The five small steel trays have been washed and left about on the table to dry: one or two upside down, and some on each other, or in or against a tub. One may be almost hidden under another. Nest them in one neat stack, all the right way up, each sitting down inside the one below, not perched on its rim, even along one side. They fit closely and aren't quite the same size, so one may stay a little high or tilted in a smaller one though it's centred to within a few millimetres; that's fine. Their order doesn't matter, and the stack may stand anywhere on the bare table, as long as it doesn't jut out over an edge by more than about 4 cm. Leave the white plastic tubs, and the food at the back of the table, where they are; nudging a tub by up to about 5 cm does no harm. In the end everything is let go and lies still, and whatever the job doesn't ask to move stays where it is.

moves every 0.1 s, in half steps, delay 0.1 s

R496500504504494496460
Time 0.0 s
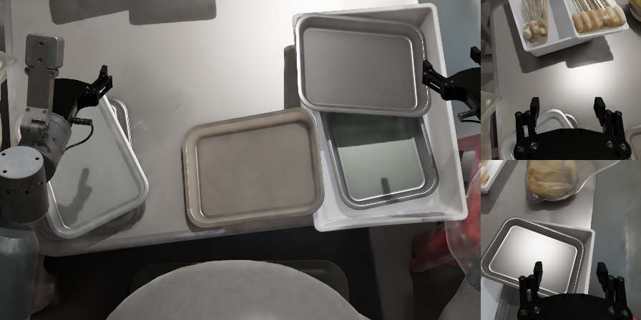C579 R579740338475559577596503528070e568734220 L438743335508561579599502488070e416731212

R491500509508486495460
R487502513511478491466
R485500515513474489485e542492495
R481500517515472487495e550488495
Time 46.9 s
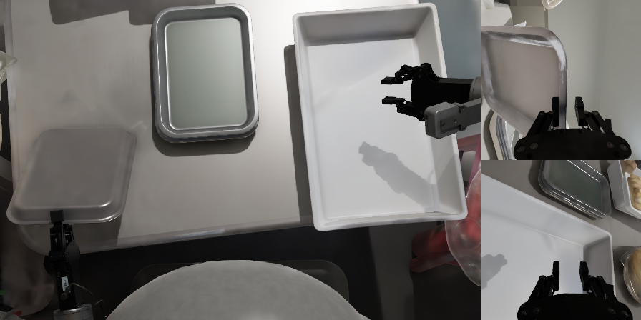C579 R559764333420555523486445583026e610706242 L430753283485485598501401485021e431708162

Re508488505 L500474528508500501500
Re510486505 L501484520
R506500500 L501496510502500500479
L502500506502500500479
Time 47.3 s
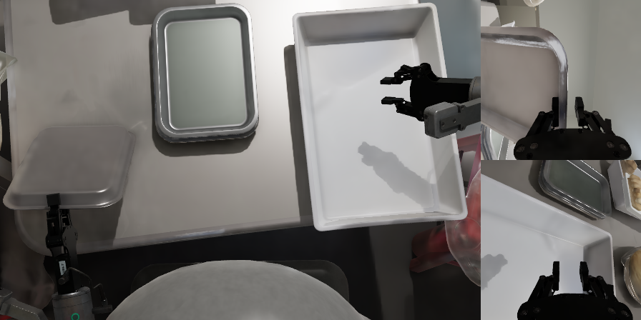C579 R559764333420555523486445583026e611705242 L430749288485481597501402480016e431710164

L502502502502500500489
L502502500502500500491
L502502500500500500491
L502500502500502500491e490500501
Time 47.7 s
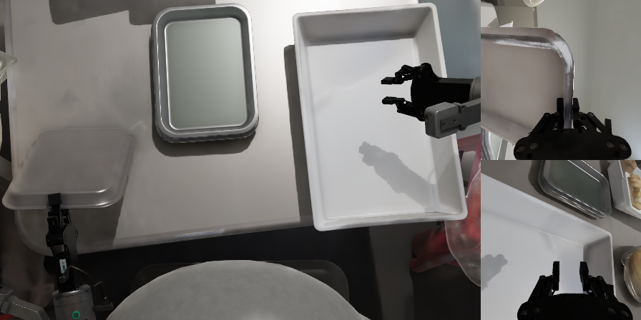C579 R559764333420555523486445583026e611705242 L430749288485479597501402479009e431711165

Le490500501
hold
hold
hold
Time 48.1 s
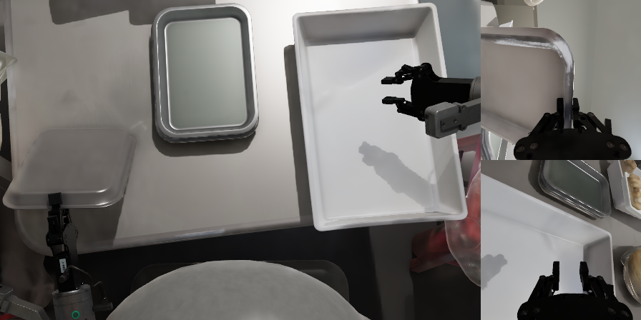C579 R559764333420555523486445583026e611705242 L430750288486479597501402479009e430711165

L506492502503502508491
L510486505507506518491
L513476509512510531491
L517470511517514541491
L521468515519514547491
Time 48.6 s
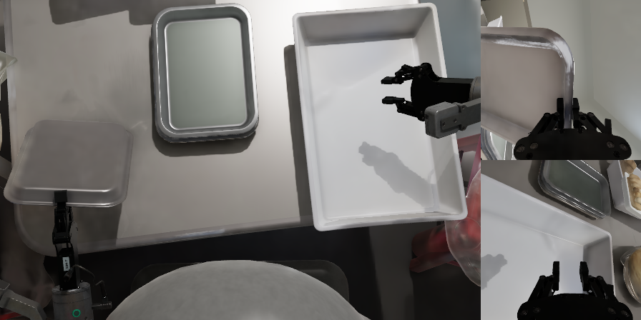C579 R559764333420555523486445583026e611705242 L433747289495472596515405473009e428712167

L523470518519514551491
L527474520516514555491
L529480522516512557491
L530488524514510557491e480512523
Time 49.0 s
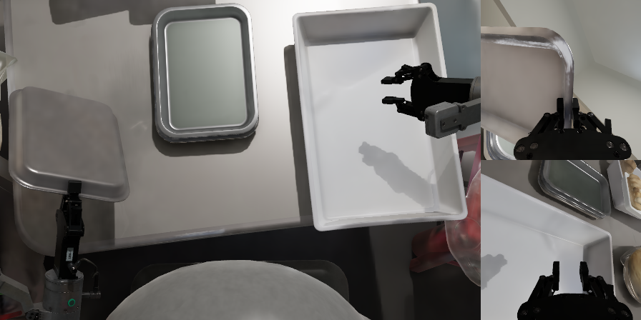C579 R559764333420555523486445583026e611705242 L439742292517464592546421460009e421715172

L530492524514508557491e483510521
L530496526512504557491
L534502526510504559491
L536502526508504557491
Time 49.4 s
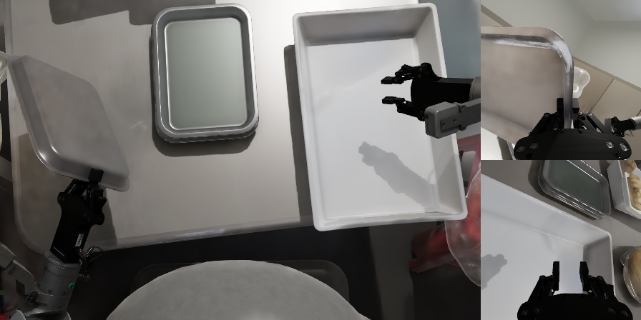C579 R559764333420555523486445583026e611705242 L447742297537469587572450452009e417717176

L534504526506504555491
L536508526507504553491
L536512528505502552491
L536514528501502552491
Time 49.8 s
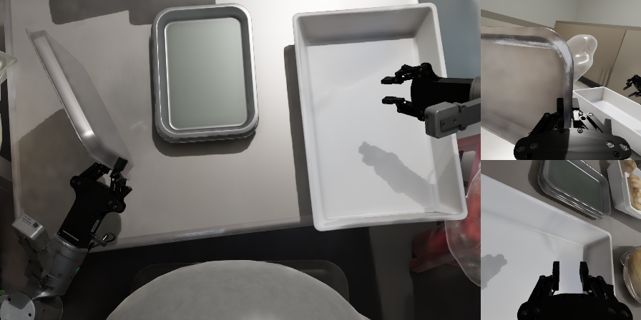C579 R559764333420555523486445583026e611705242 L455746302550484585584484448009e415717178

L538516529500502554491
L540518531498502554491
L542520531496500554491
L542522531496502556491
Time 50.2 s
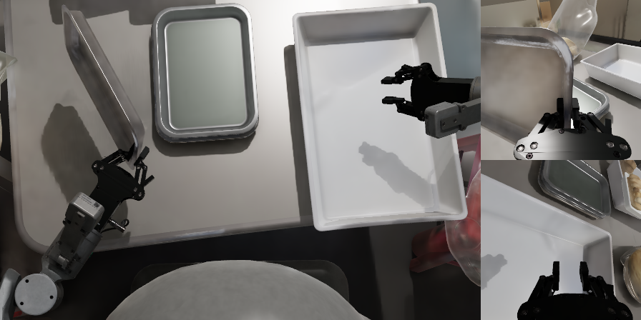C579 R559764333420555523486445583026e611705242 L463753308552509585583517447009e415718180

L544522531494504554491
L542520531491504551491
L542520529491504551491
L542518529489508551491
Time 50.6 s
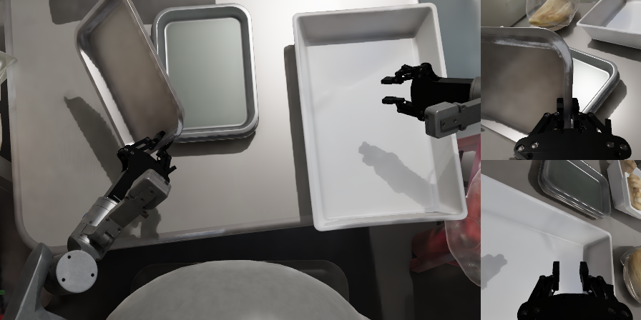C579 R559764333420555523486445583026e611705242 L470761313544536582569545443009e416722186

L542518529487508549491
L540514531487510547491
L540516529485512547491
L536516528485512547491
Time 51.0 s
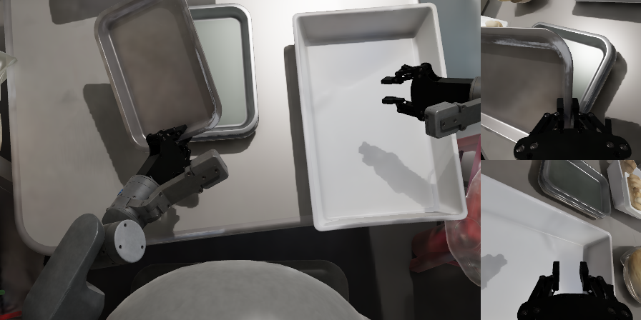C579 R559764333420555523486445583026e611705242 L477768317531561573545558433009e416728202

L532514528483514547491
L528510528483514541491
L524504530485514537491
L518504525488512531491
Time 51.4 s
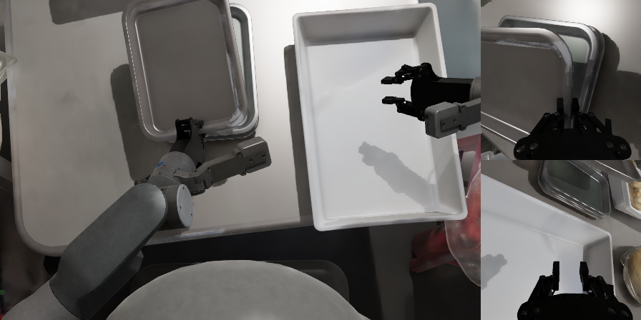C579 R559764333420555523486445583026e611705242 L483773320514578561520558421009e416730226

L514500523490512527491e522486584
L509500517491508521491e522490560
L511500511491506515491
L505498508497504508491
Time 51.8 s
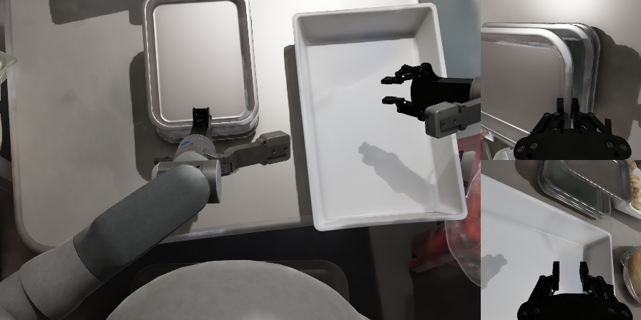C579 R559764333420555523486445583026e611705242 L485775322504585552504552415009e420728242

L501496508
hold
hold
hold
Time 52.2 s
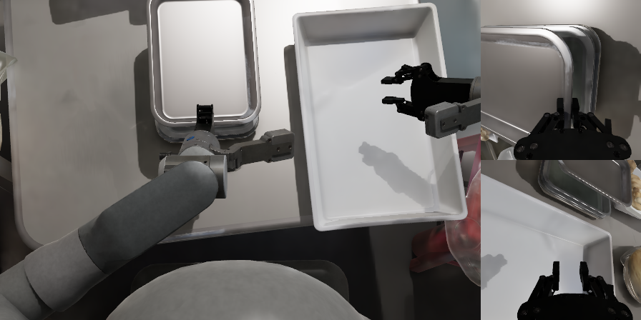C579 R559764333420555523486445583026e611705242 L486774323502585552501552415009e420727244

L496512498496500498491
L492522495492500495491
L488532493492498495491
L490534493494498498491
L494532494
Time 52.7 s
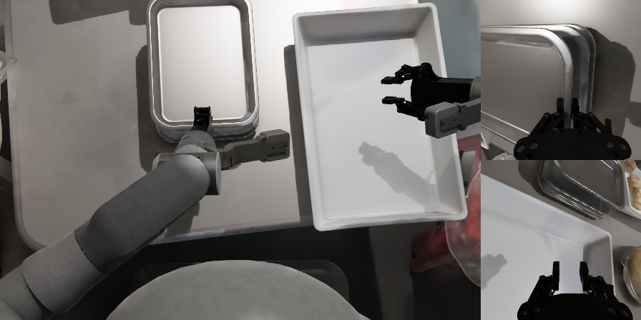C579 R559764333420555523486445583026e611705242 L485779322505587549503549413009e420728242

L500524498
L504514500
L508508499
L512502501
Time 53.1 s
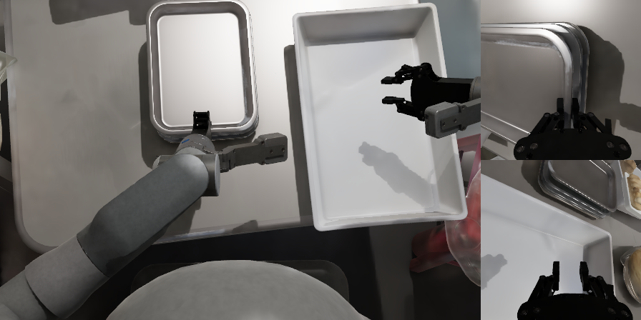C579 R559764333420555523486445583026e611705242 L485783322505588548503548412010e421729241

L514500501
L510498503
L508498501
L504498500500500500518
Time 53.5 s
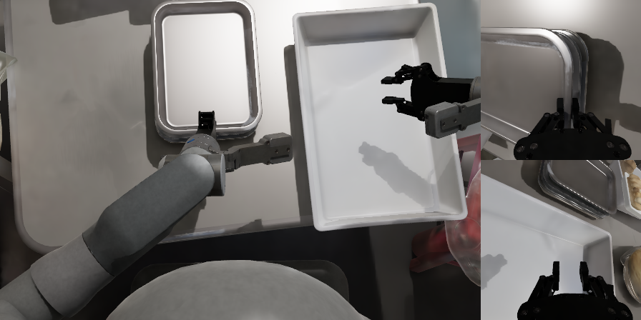C579 R559764333420555523486445583026e611705242 L487783322505588548503548412010e423729241

L502496500498500500518
L502492500498500500515
L502488498
L501476492
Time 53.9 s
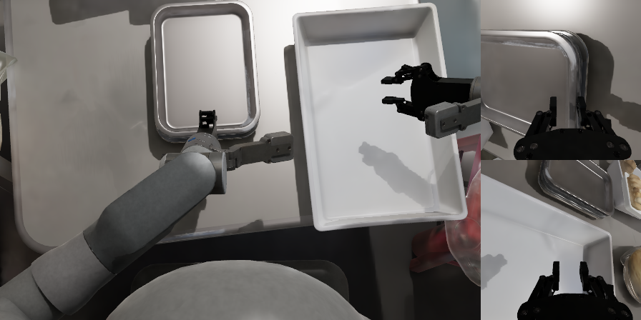C579 R559764333420555523486445583026e611705242 L487782322505588547503547412026e423729242

L499468486502500500500
L497452482510500501500e483498491
L493442478514500501500
L492438475520500499500
